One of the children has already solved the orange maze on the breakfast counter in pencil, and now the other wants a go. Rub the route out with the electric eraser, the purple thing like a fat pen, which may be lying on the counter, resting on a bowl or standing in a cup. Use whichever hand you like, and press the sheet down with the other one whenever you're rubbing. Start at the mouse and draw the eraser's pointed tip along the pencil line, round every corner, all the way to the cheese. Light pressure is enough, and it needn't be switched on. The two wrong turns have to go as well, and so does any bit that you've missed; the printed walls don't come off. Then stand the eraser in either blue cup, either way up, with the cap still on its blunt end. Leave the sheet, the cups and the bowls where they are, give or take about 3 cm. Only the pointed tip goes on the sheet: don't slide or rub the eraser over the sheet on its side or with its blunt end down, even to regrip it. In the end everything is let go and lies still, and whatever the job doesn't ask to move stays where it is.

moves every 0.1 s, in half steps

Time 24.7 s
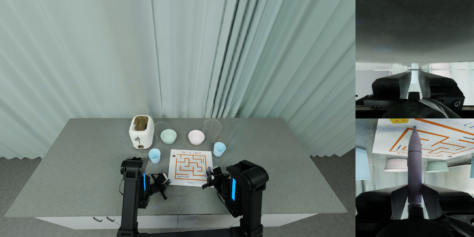C546 R545714348466538586407499464020 L487737342575544550445500583013

R505462497497502497490 L500506497
R436472500498480499490 L498506496
R381500500495464496490 L498506496
R350506503495458496490 L498506496
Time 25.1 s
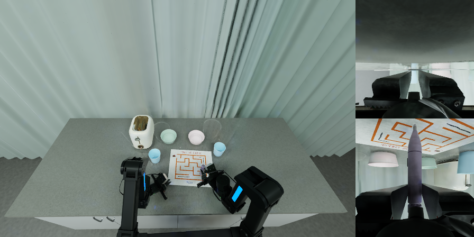C546 R531709349455538581412500452020 L487737342575544550445500583013

R346502507498460499490 L500506497
R347506506498464499490 L498506496
R350506503498468499490 L498506496
R397518501500478497490 L500506497
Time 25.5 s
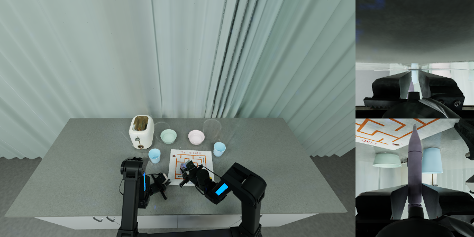C546 R503710351438538569425499433020 L487737342575544550445500583013

R446534501498488496490 L500506497
R483538501 L498506496
R490524502 L498506496
R513510500504502501490 L500506497
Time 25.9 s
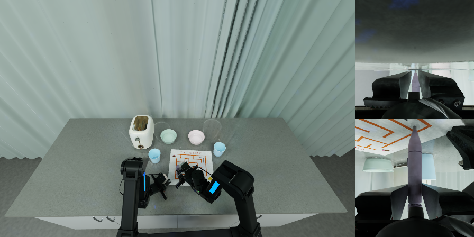C546 R499715351436538567427499431020 L487737342575544550445500583013

R538510496501506498490 L500506497
R552510495500508497490 L498506496
R555510494498510496490 L498506496
R556510493498510496490 L500506497
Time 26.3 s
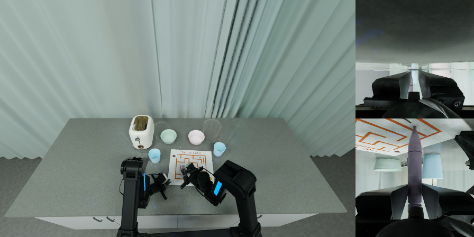C546 R507715350440537571424499435020 L487737342575544550445500583013

R558510494498510496490 L498506496
R556510496498512496490 L498506496
R555510494498512496490 L498506496
R540484503498510496490 L500506497
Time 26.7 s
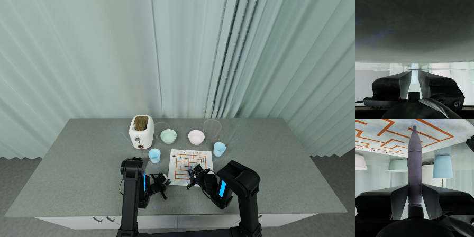C546 R517715350445538575419499441020 L487737342575544550445500583013

R525460514498508496490 L500506497
R531468553498512499490 L498506496
R546492587497520497490 L498506496
R557504605497524497490 L500506497
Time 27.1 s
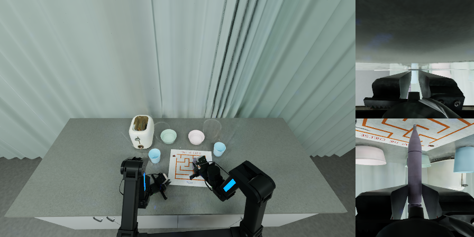C546 R525709362455538581413499451020 L487737342575544550445500583013

R558504608500524497490 L500506497
R556506606498524499490 L498506496
R553506601498522499490 L498506496
R533520566498514499490 L498506496
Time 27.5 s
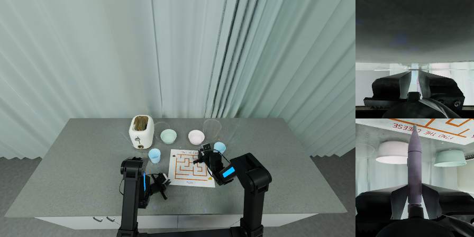C546 R535710381467538586406500465020 L487737342575544550445500583013

R517534533498508499490 L500506497
R502534510 L500506497
R499522507 L498506496
R512510505502502501490 L498506496
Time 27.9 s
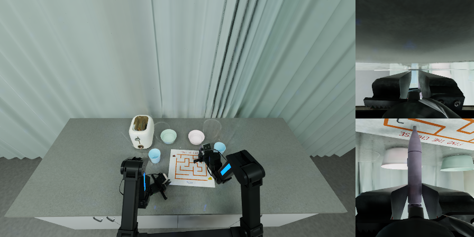C546 R538715385470538588405500468020 L487737342575544550445500583013

R527510499500506500490 L500506497
R537510497498508499490 L500506497
R538510496497508497490 L498506496
R524510481497504497490 L498506496
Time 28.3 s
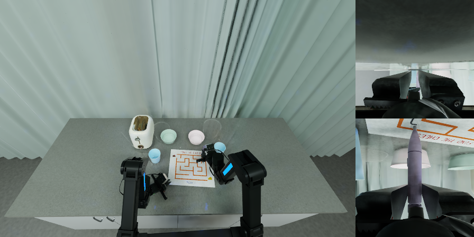C546 R543715384474537589404499472020 L487737342575544550445500583013

R510510464 L500506497
R500510457497498497490 L500506497
R494510455496496499490 L498506496
R494510455496494499490 L498506496
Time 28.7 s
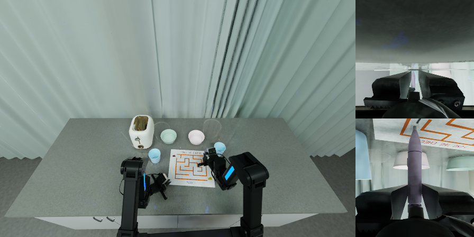C546 R544715377474537589404500472020 L487737342575544550445500583013

R494510455496494499490 L500506497
R494500471496494499490 L500506497
R493490486 L498506496
R494492495 L498506496
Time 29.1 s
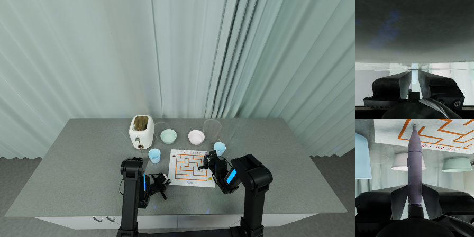C546 R544714373473539588404500471020 L487737342575544550445500583013

R496496499 L500506497
R496502499 L498506496
R496500499 L498506496
R496498499 L498506496
R496498499 L498506496
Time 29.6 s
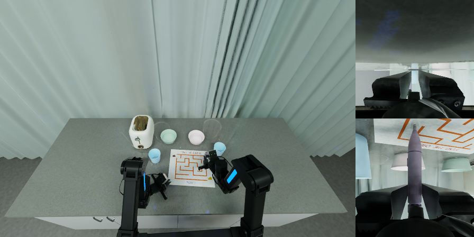C546 R544714373473540588405500470020 L487737342575544550445500583013

R496498499 L500506497
L500506497
L498506496
L498506496
L500506497
L498506496
L498506496
R503478505500502500490 L500506497
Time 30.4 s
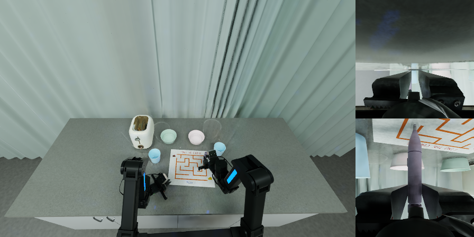C546 R544713372472540587405500470020 L487737342575544550445500583013

R505458512 L498506496
R524436542496510499490 L498506496
R543428569490516497490 L498506496
R559418567487518497490 L500506497
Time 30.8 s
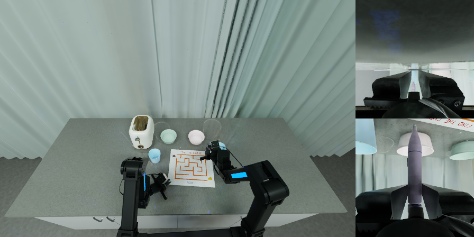C546 R548699382477540589403500475020 L487737342575544550445500583013

R565418553483518496490 L500506497
R569420536483518496490 L498506496
R572422527484518497490 L498506496
R580476529481522497490 L500506497
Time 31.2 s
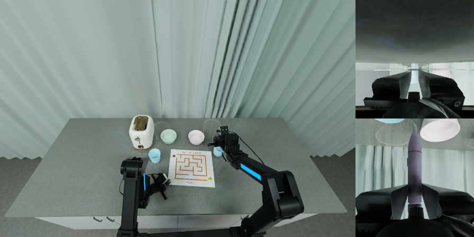C546 R561682390489547587401500487020 L487737342575544550445500583013

R586524538481524497490 L500506497
R563572525484516500490 L498506496
R535586514492510501490 L500506497
R512586510 L500506497
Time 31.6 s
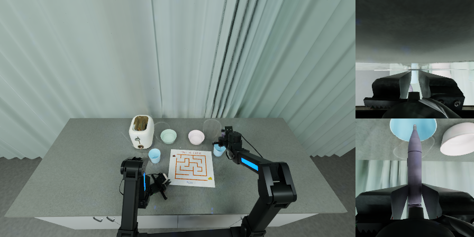C546 R571696394497556583400501496020 L487737342575544550445500583013

R505586510 L498506496
R505572510 L498506496
R505558510 L500506497
R506542508506502502490 L500506497
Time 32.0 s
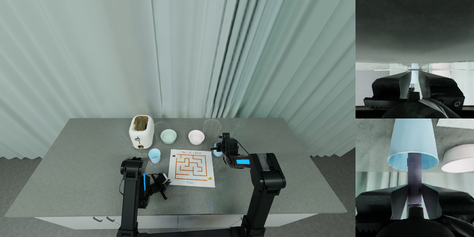C546 R571710394497555583400501496020 L487737342575544550445500583013

R505536507 L498506496
R503520505 L498506496
R502508504 L498506496
R502500504 L498506496
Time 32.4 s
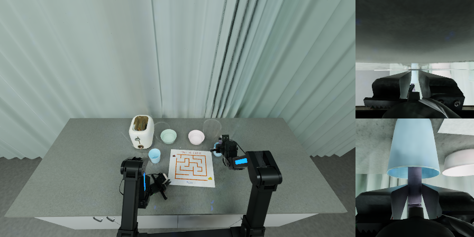C546 R571713394497554584400500496020 L487737342575544550445500583013

R503502503 L500506497
R503504503 L500506497
R503504503 L498506496
L498506496
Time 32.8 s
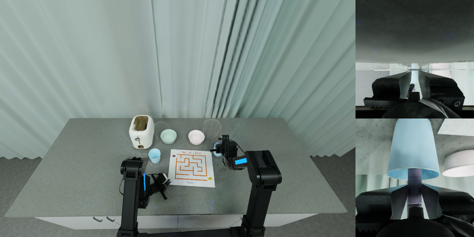C546 R571714394497554584400500496020 L487737342575544550445500583013

R503498503 L500506497
L498506496
L498506496
L500506497
L500506497
L498506496
L498506496
R500500500500500500522 L500506497
R500500500500500500522 L498506496
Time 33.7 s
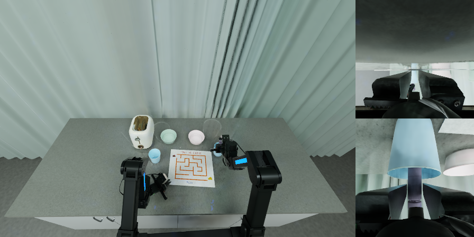C546 R572714395497554584400500497031 L487737342575544550445500583013

R500500500498500499517 L498506496
R500504497 L500506497
R500504497 L500506497
R500504497 L498506496
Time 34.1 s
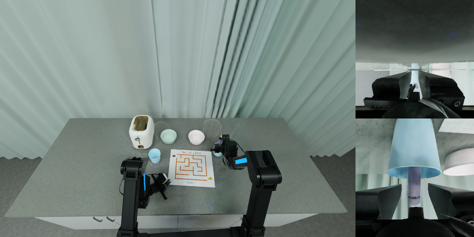C546 R572714395497554584400500497041 L487737342575544550445500583013

L500506497
R500484479 L498484496
R500466460 L498462493
R501434435501500498508 L489428482502498501525
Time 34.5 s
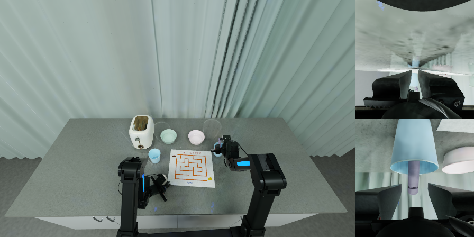C546 R572710391497554584400500497041 L487737338574549547444506583013

R501418419500500500508 L484396481511500499525
R501408416500500500527 L480392480517500499540
R501410419497500500524 L481402473515502497533
R501434435496500499524 L486424483513504498534
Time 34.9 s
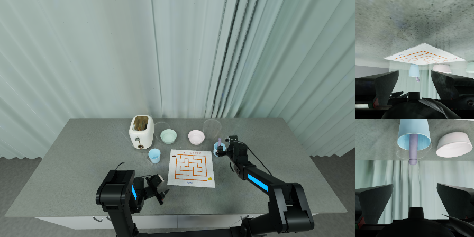C546 R572689376497552586400500496073 L483720329573549548443506582069

R501456450494500500513 L492442493513504498519
R502486470493500499506 L498462506514502499508
R500500487 L501470517517502499500
R501504496 L502470525520502499500
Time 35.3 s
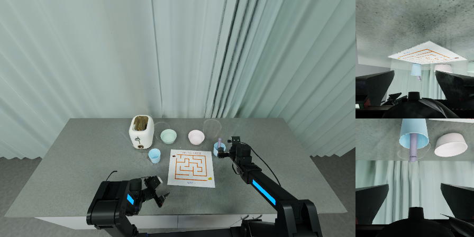C546 R572686371497554584400500496083 L482717326573551546443508582082

L501468527520502499500
L501470527520502499500
L501470527520502499500
L501476520515502497500
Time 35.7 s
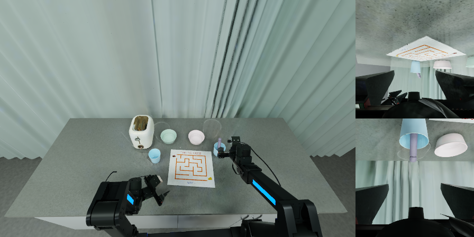C546 R572686371497554584400500496083 L482715328573548548443504582082

L501484511510502498500
L500492506
L500496503
hold
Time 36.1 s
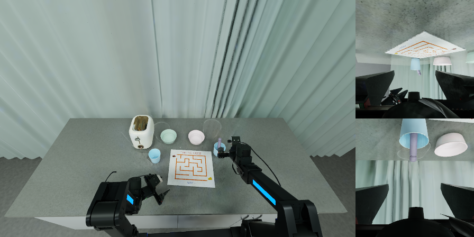C546 R572685371497554584400500496083 L482714329574546549444502583082

hold
hold
hold
hold
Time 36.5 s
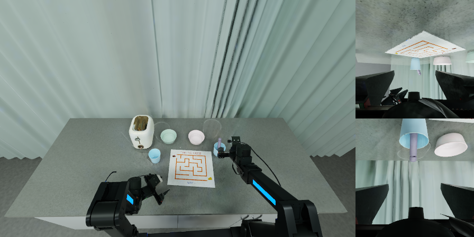C546 R572685371497554584400500496083 L482714329574546549444501583082

hold
hold
hold
hold
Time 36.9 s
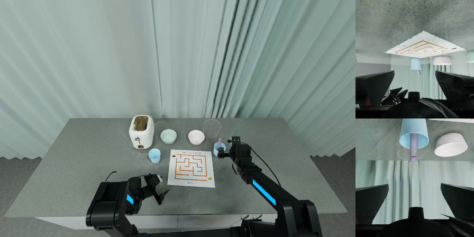C546 R572686371497554584400500496083 L482714329574546549444501583082

hold
hold
hold
hold
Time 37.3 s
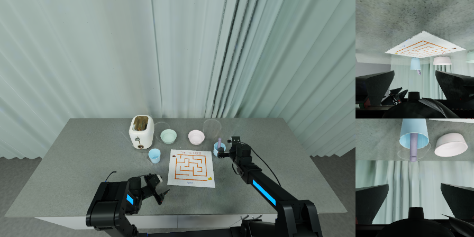C546 R572686371497554584400500496083 L482714329574545549444501583082

done
